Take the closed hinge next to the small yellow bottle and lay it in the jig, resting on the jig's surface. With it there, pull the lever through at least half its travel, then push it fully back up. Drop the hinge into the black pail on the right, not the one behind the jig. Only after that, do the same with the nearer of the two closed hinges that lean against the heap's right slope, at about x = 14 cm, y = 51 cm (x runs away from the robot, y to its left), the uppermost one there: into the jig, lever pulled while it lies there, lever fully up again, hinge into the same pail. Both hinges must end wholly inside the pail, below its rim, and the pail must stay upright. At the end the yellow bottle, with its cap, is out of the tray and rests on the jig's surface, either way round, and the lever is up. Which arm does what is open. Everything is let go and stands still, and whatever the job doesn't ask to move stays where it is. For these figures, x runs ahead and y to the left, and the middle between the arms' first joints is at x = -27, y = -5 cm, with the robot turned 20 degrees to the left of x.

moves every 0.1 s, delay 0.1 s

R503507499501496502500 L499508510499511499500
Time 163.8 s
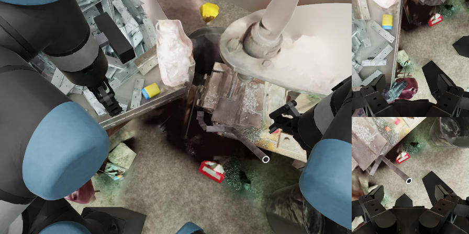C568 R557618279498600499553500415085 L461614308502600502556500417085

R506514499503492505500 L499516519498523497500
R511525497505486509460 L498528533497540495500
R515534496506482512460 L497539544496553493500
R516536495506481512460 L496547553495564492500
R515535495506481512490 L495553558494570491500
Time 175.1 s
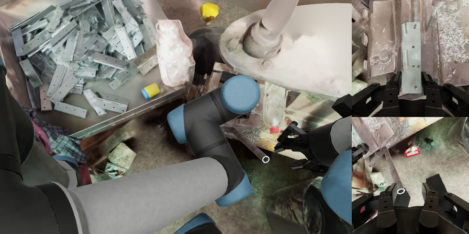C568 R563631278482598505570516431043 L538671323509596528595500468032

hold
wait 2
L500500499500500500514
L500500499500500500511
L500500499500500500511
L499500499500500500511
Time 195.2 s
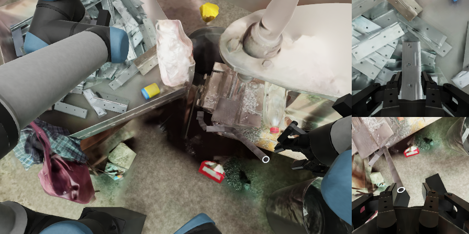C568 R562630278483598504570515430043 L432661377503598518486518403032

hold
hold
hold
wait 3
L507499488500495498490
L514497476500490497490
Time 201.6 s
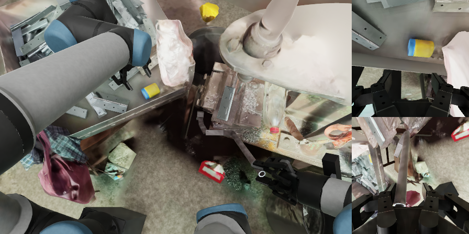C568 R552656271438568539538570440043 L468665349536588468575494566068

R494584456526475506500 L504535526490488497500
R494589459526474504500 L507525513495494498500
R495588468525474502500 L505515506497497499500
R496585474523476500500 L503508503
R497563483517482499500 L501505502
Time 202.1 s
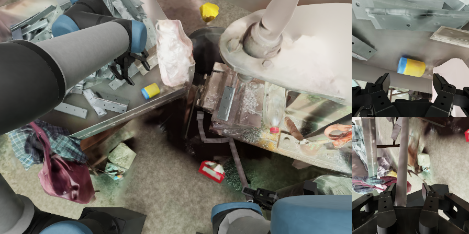C568 R551681259424554536545584470043 L468674357543582463565500576070

R499543489511488499500 L501503501
R500525494506494499500 L500502501
R500513497503497499500
R501506498
R501503499
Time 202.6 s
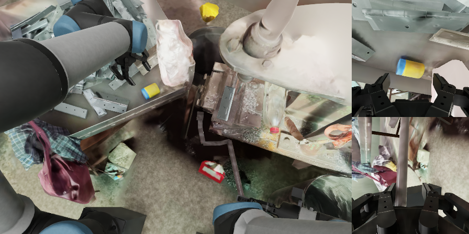C568 R550693256420550533548586486043 L468675358544582462565500576070

R501502499
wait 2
R501489501497503500500
R502478503495506501500
R502460508490511501500
R503445512486516501500
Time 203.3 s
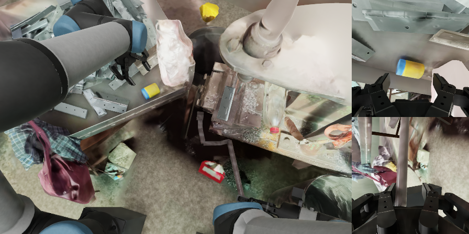C568 R550692256420550533548586484043 L468675358544582462565500576070

R503435518483519499500
R504429523481521498500
R504428529480521497500
R504427533480522496500
R504429539480521494500
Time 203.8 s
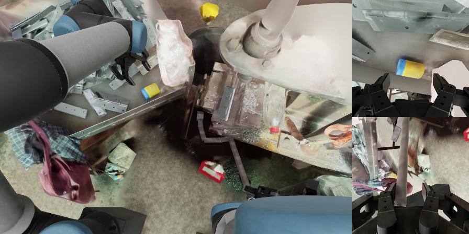C568 R551673261427557538543581461043 L468675358544582462565500576070

R505431543479521493500
R505436545480520492500
R505441545481518492500
R504450541483514493500
R503459537485510495500
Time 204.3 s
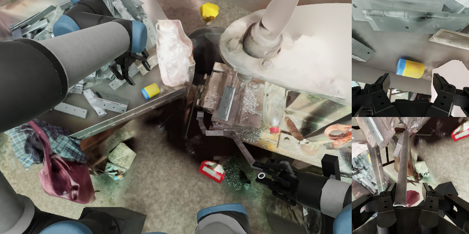C568 R553654274440570538538567436043 L468675358544582462565500576070

R509460522489507497500
R516458509493504498500
R524449496497501497500
R530440487499499496500
R508442500502492484500
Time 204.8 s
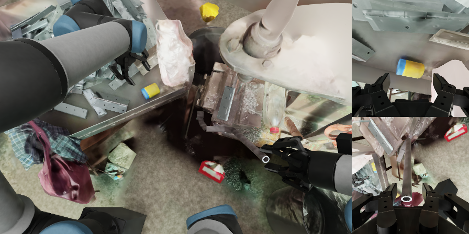C568 R556641280445576534535558427043 L468675358544582462565500576070

R484447515504485472500
R461465533506479460500
R445482546508474452500
R443510552509473450500
R444534555510473450500
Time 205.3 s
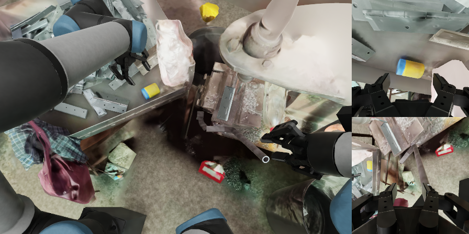C568 R551629285465589529562545436043 L468675358544582462565500576070

R449554556511474452500
R453568556511474454500
R463577555509479462500
R472583553507483469500
R483576545505489480500
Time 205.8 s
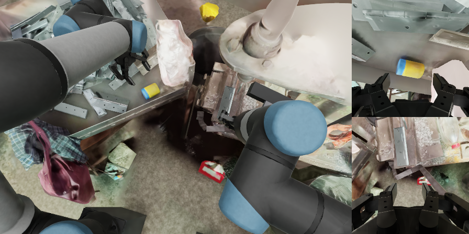C568 R538645301502594533591512461043 L468675358544582462565500576070

R491568537503493488500
R496548525502497494500
R499531515501498497500
R500517508
R500509504
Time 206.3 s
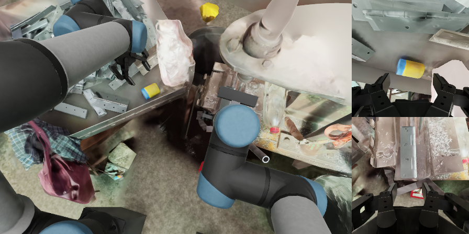C568 R534663312512592537595500468043 L468675358544582462565500576070

R500504502
R500502501
hold
hold
hold
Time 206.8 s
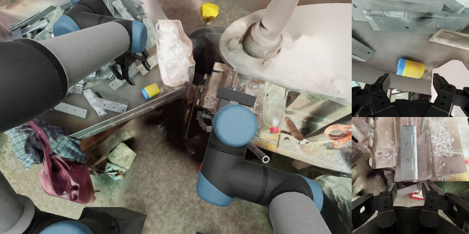C568 R534665313512592537595500468043 L468675358544582462565500576070

hold
R504502512
R507505525
R511510535
R512515541500499500500
R511515534
R508514526
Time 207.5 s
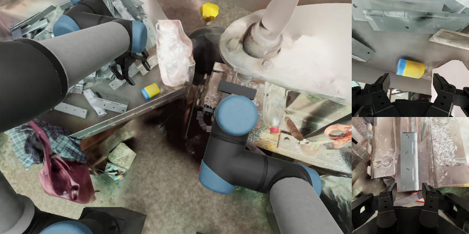C568 R536667319512592537595500469043 L468675358544582462565500576070

R505511517
R504509510
R503505506
R502502504
R502501503501500500460
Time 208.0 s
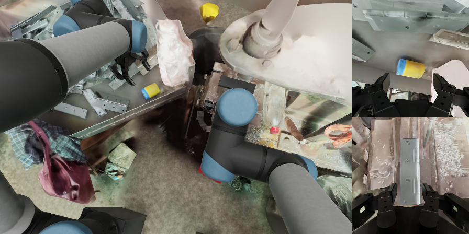C568 R538671324512592537595500470043 L468675358544582462565500576070

R501500502501500500460
R501500502500500500460
hold
R499493496500500500469
R497486491500500500469
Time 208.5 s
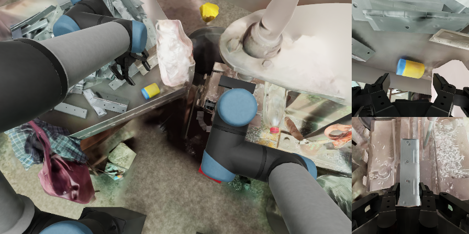C568 R538671325512592537595500470032 L468675358544582462565500576070

R493482478500500500469
R489480466
R487482461
R486485460
R489490469
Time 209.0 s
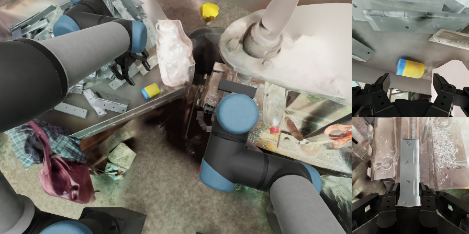C568 R536666318512592537595500470032 L468675358544582462565500576070

R492493479
R495496487
R497498493
R498499496
R499499497
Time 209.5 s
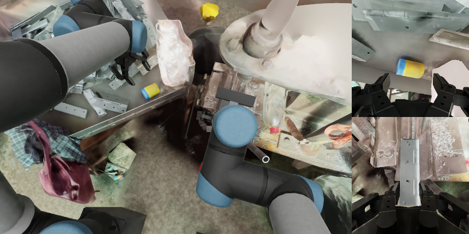C568 R534664312512592537595500470032 L468675358544582462565500576070

R499500498
hold
hold
hold
hold
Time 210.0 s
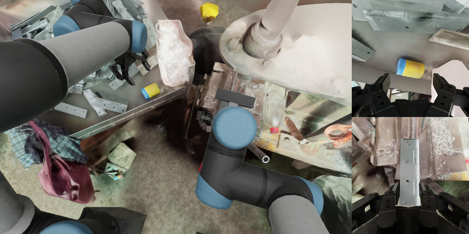C568 R534664311512592537595500470032 L468675358544582462565500576070

hold
R500484495499501501490
R499468489497502501490
R499443479495504502490
R499422471493505503490
R504409461492507503490
R509402453491509504490
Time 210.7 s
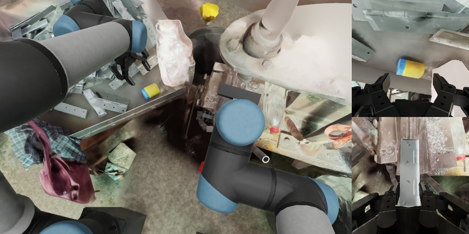C568 R533653307511594533595500467032 L468675358544582462565500576070

R526413442490513505490
R542427433490517505490
R559447426490521506490
R571464423490523506490
R579483423492524506490
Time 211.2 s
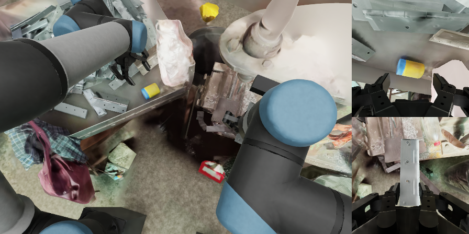C568 R543629290511597521589500454032 L468675358544582462565500576070

R583498424492525505490
R583518430494524504490
R583536436496523503490
R580553443497521502490
R578565449499519501490
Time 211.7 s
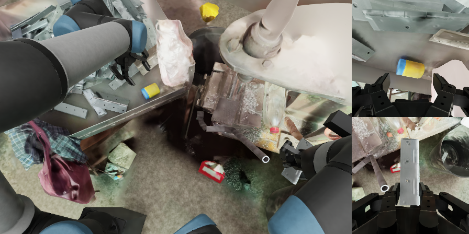C568 R568630269510599511575500433032 L468675358544582462565500576070

R576572453500518501490
R575577455500517501490
R575579456500517501490
R574580456500517500490
R574581456500517500490
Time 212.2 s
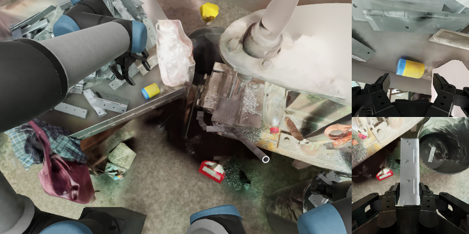C568 R592652255511599508560500420032 L468675358544582462565500576070

R573581457500517500490
R572584460500515500490
R570587463500514500490
R566591469500511500490
R563595474500509500490
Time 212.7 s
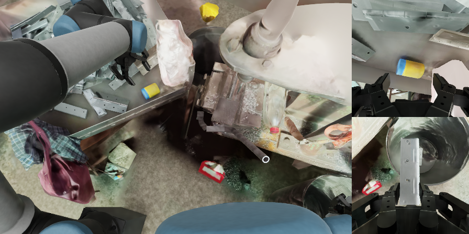C568 R614676243512599506546500411032 L468675358544582462565500576070

R558600481500506500490
R555602487500503500490
R547593491
R540584494
R528560496
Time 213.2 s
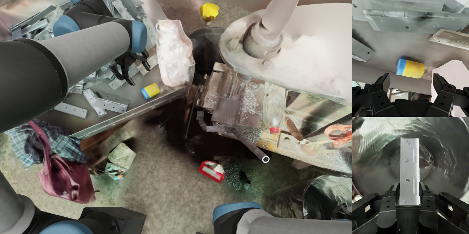C568 R631705238513599505541500409032 L468675358544582462565500576070

R518539497
R510522498500500500529
R506512499500500500529
R504506499501500500529
R502503499501500500529
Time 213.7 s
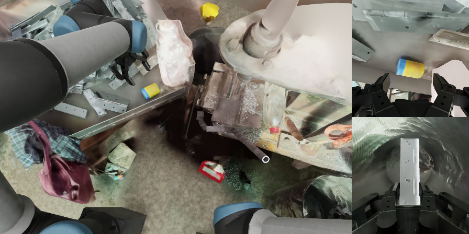C568 R637717238512599505541500409034 L468675358544582462565500576070

R501500500500500500524
R500499500500500500509
hold
R499498500
R499498500
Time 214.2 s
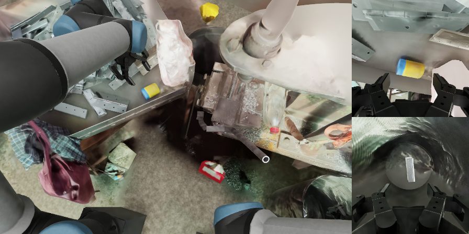C568 R637718237513599506541500409060 L468675358544582462565500576070

hold
hold
hold
hold
hold
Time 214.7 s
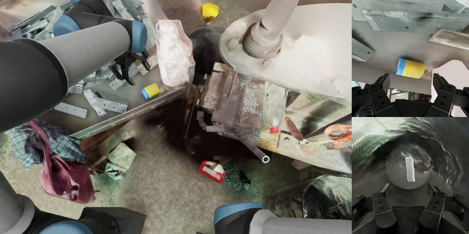C568 R637717237513599505541500409060 L468675358544582462565500576070

hold
R498486501 L505510496500501500500
R497472501 L509519492500502500500
R494449501 L514530487500504500500
R492431501 L517537484500505500500
R490418500 L516536484500504500500
R488410500 L515533485500503500500
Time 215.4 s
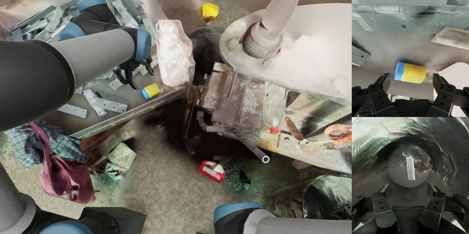C568 R636707238513599505541500409060 L471680356543582461567500574070

R488416500 L510523489
R489424500 L507515492
R493445500 L499508493
R496464500 L492505492
R498480500 L486502492
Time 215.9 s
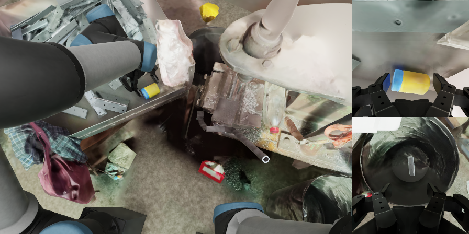C568 R633683238512599505541500409060 L474687353542582461568500573070

R500490500 L482501491
R501495500 L485500493
R501498500 L489499495
L493499497
L495499498
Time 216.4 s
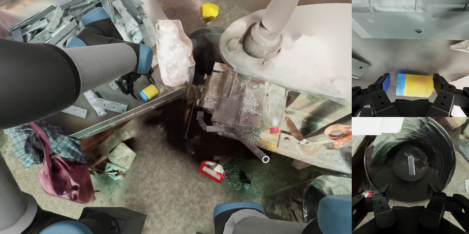C568 R632679238512599506541500409060 L470688351542582461569500573070

L497499498
L498499499
hold
hold
hold
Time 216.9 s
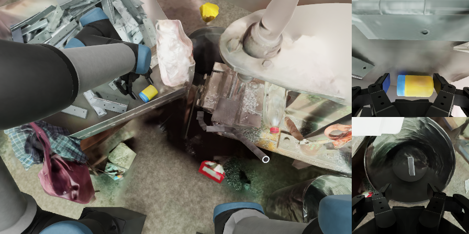C568 R633679238513599505541500409060 L469688350542582461568500573070

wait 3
L505500499500502500500
L509499497500504500500
L513499492500507500500
L515499489500509500500
L513499490501508500500
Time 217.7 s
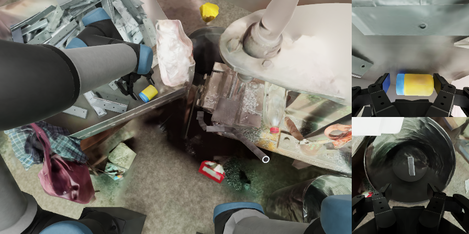C568 R633680238513599505541500409060 L470688349541582459570500571070

L509499493501506500500
L506500495500504500460
L503500497500502500460
L502500498500501500460
hold
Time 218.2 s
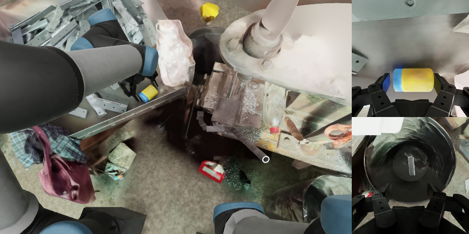C568 R633680238512599506541500409060 L473687347538582457574500567066

L497491499500500500460
L493482498500500500460
L487465493500500500460
L482452489500500500460
L481448487
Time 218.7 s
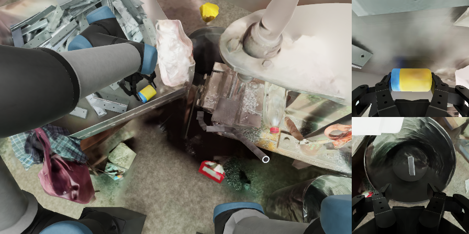C568 R633680238512599506541500409060 L472684346538582457575500566056

L482449487
L486463490
L490476493
L494486496
L496493499
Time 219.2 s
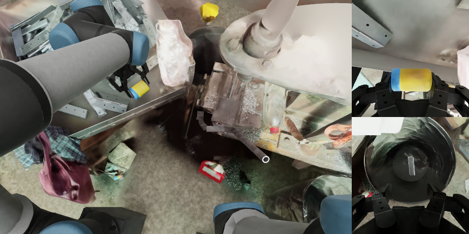C568 R633680238512599505541500409060 L468671342538582457575500566056

L498497500
hold
L501502501
L501502502
L501502502
L501502501
L501502501
L501501501
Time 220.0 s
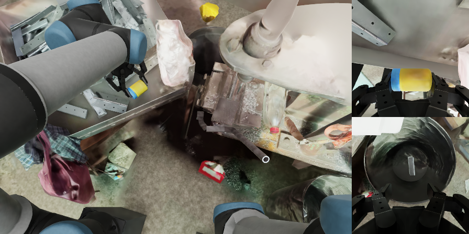C568 R633680238512599506541500409060 L467669342538582457575500567056

hold
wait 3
L509496491500494500490
L517492482500489500490
L532486465500478500490
L544480451500470500490
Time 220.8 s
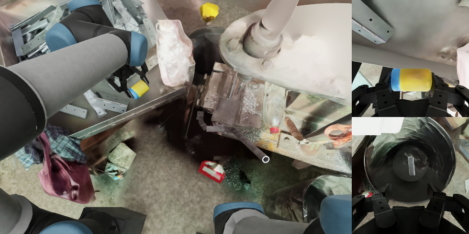C568 R633680238513599505541500409060 L469669341540582459572500570056

L559477441500462500490
L569475436500457499490
L581478442500456499490
L590482450500457499490
L597488464499460498490
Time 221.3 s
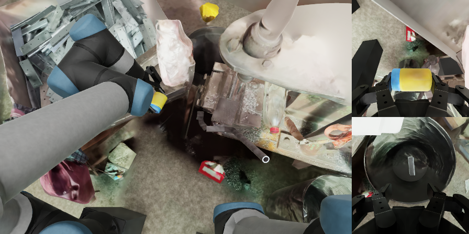C568 R633680238513599505541500409060 L487663326551583477541500591056

L603493474499462498490
L605498484499465498490
L605502491500468498490
L595511503500475499490
L586519513500481499490
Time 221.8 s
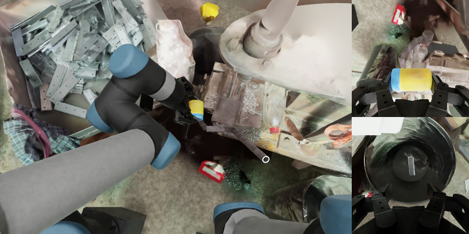C568 R633680238513599506541500409060 L518661320557582498503500600056

L570525520500488499490
L558529525500493500490
L541527522500496500490
L528525517
L516517511
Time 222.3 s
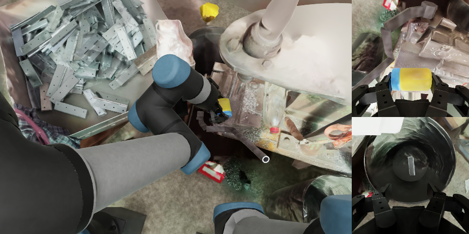C568 R633680238513599505541500409060 L538668325557582506490500600056

L508511506
L504506503
L501503502
hold
hold
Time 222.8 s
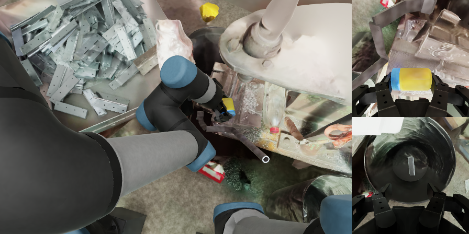C568 R633680238513599505541500409060 L541671327557582506490500599056

hold
hold
L500500500500500500516
L500499500500500500516
L500499500500500500516
L500499500500500500516
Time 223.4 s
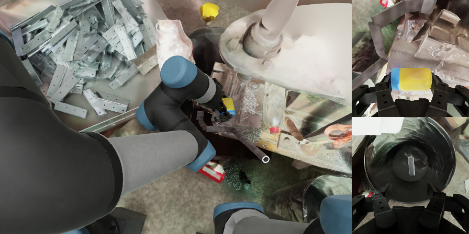C568 R633680238513599505541500409060 L542671327557582506490500599056

L493490499500500500516
L486480499
L475469493
L464461487
L451457473
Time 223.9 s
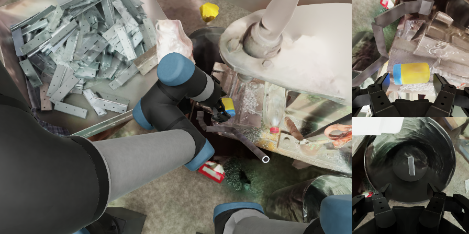C568 R633680238513599505541500409060 L539667327557582506490499599072

L440455461
L440459458
L443464458
L458476468
L472486478
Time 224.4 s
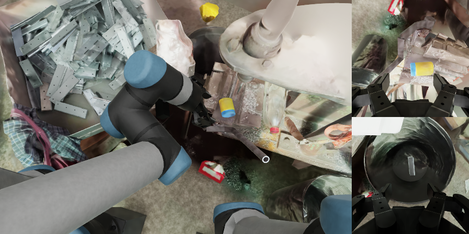C568 R633680238513599506541500409060 L524654317557582507490499599072

L483493487
L491498492
L495500495
L497501497
L499502499
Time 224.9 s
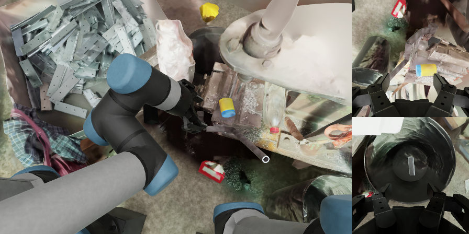C568 R633680238513599505541500409060 L518651313557582506490499599072

hold
hold
hold
hold
hold
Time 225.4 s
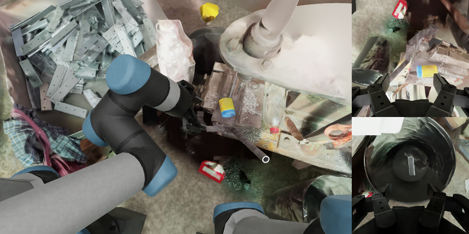C568 R633680238513599505541500409060 L518652313557582506490500599072

hold
L501498501
L501498501
L501498500
hold
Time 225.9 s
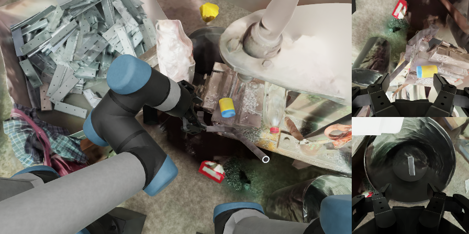C568 R633680238513599506541500409060 L518652313557582506490500599072

hold
hold
hold
hold
hold
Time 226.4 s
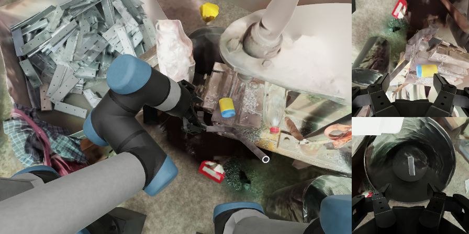C568 R633680238513599505541500409060 L518651313557582506490500599072

hold
hold
hold
hold
hold
